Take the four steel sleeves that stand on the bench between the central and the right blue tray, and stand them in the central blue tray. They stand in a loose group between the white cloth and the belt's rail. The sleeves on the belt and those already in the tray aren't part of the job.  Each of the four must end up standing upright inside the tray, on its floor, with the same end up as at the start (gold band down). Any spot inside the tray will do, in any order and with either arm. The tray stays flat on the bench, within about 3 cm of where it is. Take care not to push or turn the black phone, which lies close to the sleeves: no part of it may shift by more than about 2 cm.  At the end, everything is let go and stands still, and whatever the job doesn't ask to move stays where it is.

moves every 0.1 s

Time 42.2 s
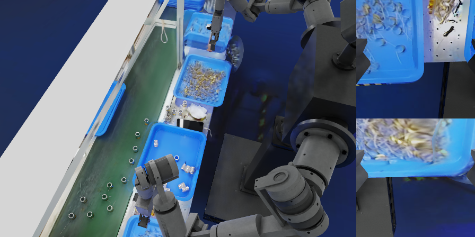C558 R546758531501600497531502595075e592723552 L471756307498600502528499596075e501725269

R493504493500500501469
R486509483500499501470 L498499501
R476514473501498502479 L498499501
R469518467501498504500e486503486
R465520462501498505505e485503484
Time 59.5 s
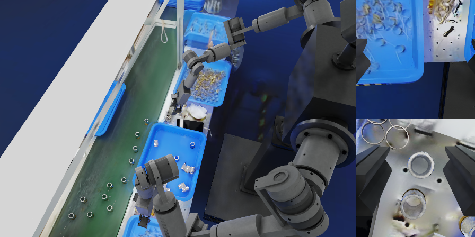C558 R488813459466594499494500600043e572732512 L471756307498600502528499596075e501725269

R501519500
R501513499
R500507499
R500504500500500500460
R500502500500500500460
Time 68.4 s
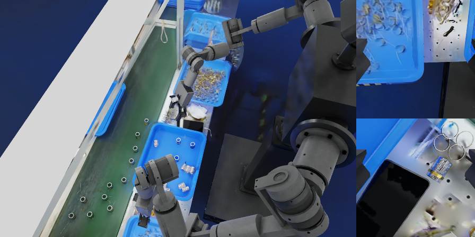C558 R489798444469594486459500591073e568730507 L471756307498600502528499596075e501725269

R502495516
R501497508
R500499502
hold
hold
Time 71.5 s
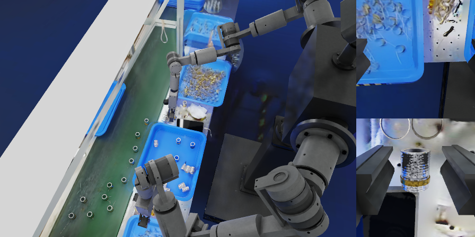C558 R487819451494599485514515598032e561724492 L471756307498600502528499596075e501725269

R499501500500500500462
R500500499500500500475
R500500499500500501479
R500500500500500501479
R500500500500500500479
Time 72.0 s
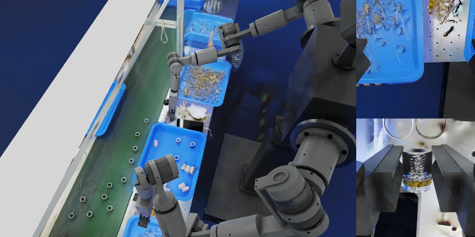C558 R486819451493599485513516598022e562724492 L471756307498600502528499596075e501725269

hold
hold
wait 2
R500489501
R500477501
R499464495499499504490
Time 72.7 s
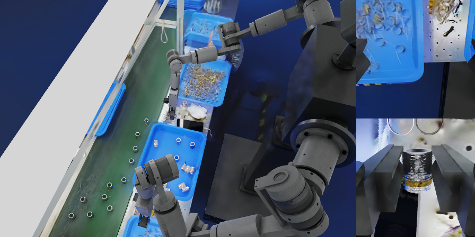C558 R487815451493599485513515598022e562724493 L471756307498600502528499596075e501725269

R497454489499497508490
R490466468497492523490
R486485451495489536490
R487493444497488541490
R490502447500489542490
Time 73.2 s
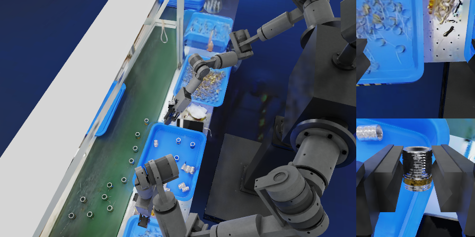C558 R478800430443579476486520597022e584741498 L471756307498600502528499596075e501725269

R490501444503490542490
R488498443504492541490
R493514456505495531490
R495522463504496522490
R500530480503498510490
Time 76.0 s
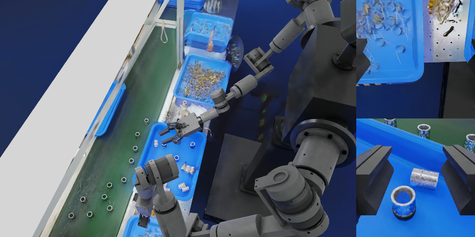C558 R474802410413541472467496594040e604748486 L471756307498600502528499596075e501725269

R526480547514487485505e460490604
R532494556517482481500e453474605
R530500561518481481500e451460593
R525501562517480483500
R522498558516479483500
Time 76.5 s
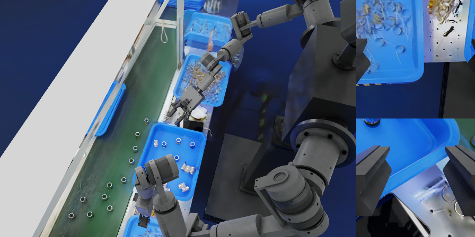C558 R488799435439571464437484576043e583735529 L471756307498600502528499596075e501725269

R524499556514479483500
R523499559512478484500e486467533
R521499551509480485500e496482519
R521502546506483486500
R515507537504487490500
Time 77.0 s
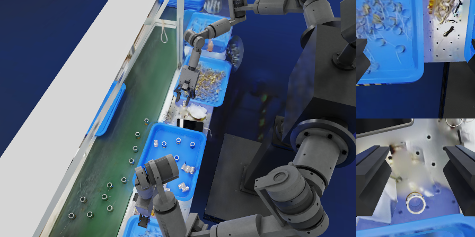C558 R501801466479592466408494539043e575718545 L471756307498600502528499596075e501725269

R512513529503491493500
R509517517503493495500e503510492
R504517507502495496500e502514485
R502510502500498498500
hold
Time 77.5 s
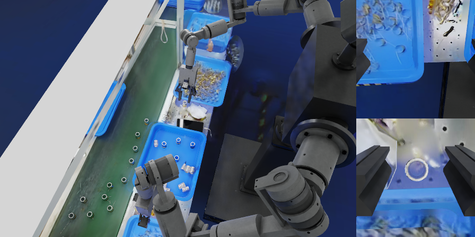C558 R504808473490594468404500530043e575720543 L471756307498600502528499596075e501725269

hold
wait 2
R500510500
R501520499
R501520499
R500517500
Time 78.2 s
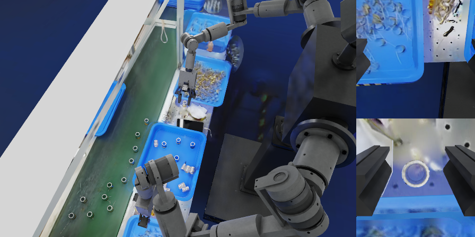C558 R504814472489594467404500530043e576722541 L471756307498600502528499596075e501725269

R500511500
R501507499e501506492
R500503500501500499460e501505493
R501502500501500499460
R501501499500500500470
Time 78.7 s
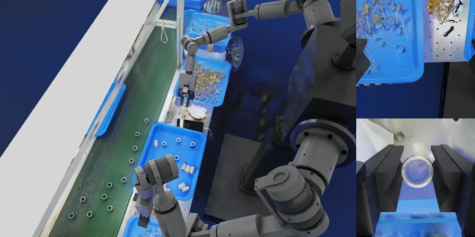C558 R505817472491594468404500529021e576724539 L471756307498600502528499596075e501725269

R500500500500500500480
R500500500500500500480
R500500500500500500480
R499489499
R499479497
R496469489500503500490
R493462483500506500490
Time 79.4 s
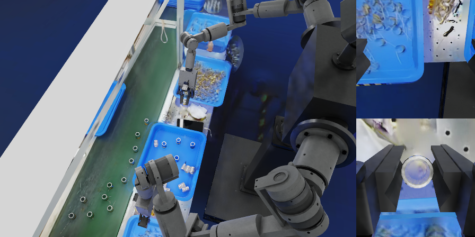C558 R504808469490594469406501533021e574722538 L471756307498600502528499596075e501725269

R485473466500511501490
R479487452500515501490e484509460
R477494443499517501490e484513448
R478498442499519500490
R478500442500520500490
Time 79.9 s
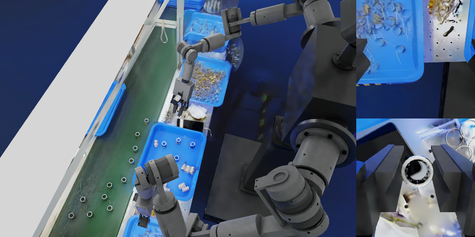C558 R493802444480594474422501562021e566724518 L471756307498600502528499596075e501725269

R477499442500520501490
R479501448500517501490
R481503451500514500490e494498437
R486514462500511500490e501501445
R493526472500509500490
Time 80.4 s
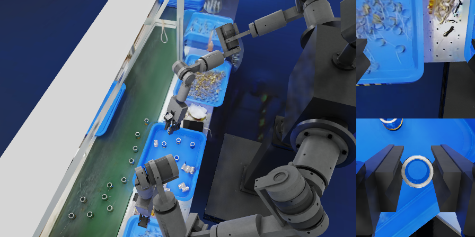C558 R482806420472594480443500582021e561724490 L471756307498600502528499596075e501725269

R495525485500505500490
R498523494
R500517498
R500512500
R500506500
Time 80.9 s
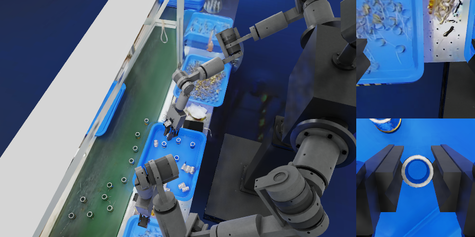C558 R481815418472594481446500584021e563725483 L471756307498600502528499596075e501725269

Re504503496
Re503502496
hold
hold
hold
R500499499500501500520
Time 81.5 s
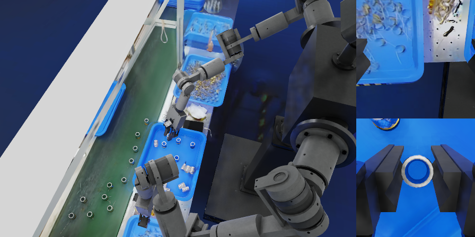C558 R481816418471594481445500584022e564725482 L471756307498600502528499596075e501725269

R500499500500501500520
R500499500500500500518
R500499500500500500506
R500492500
R500485500
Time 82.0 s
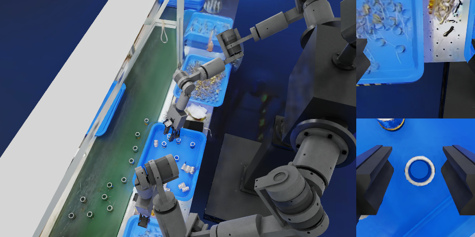C558 R482814417472594481445500584039e563725483 L471756307498600502528499596075e501725269

R500475500500500500535
R501466500500500500535
R505461497500500500525e499498501
R509461495501500500507e500499498
R510466492
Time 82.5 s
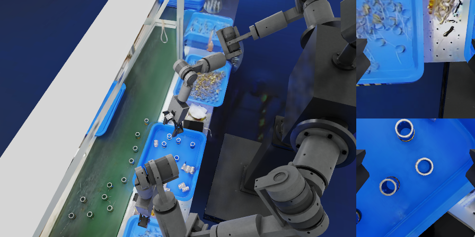C558 R484795415472594482446500584074e562723484 L471756307498600502528499596075e501725269

R512474492
R510480493
R508485494
R505493497e504503496
R501498499e504504497
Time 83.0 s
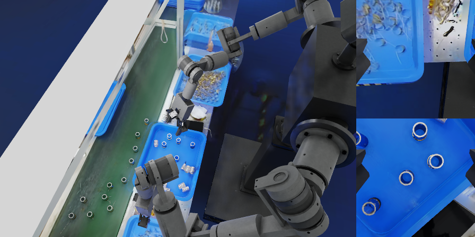C558 R488787412471594482446499584074e562723483 L471756307498600502528499596075e501725269

hold
hold
hold
hold
hold
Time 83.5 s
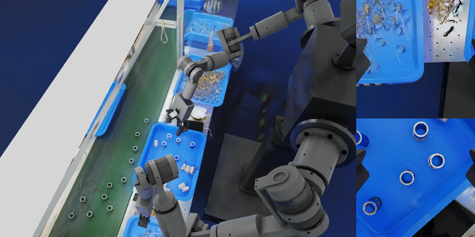C558 R488787412471594482446500584074e562723482 L471756307498600502528499596075e501725269

hold
hold
hold
hold
hold
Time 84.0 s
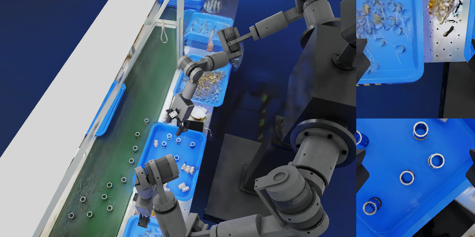C558 R488787412471594482446500584074e562723482 L471756307498600502528499596075e501725269

hold
hold
hold
hold
hold
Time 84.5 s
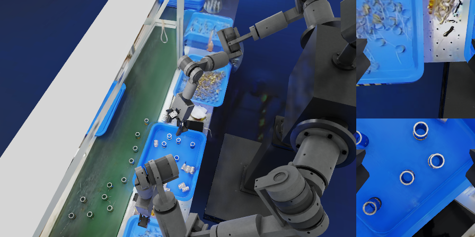C558 R488787412471594482446500584074e562723482 L471756307498600502528499596075e501725269

done
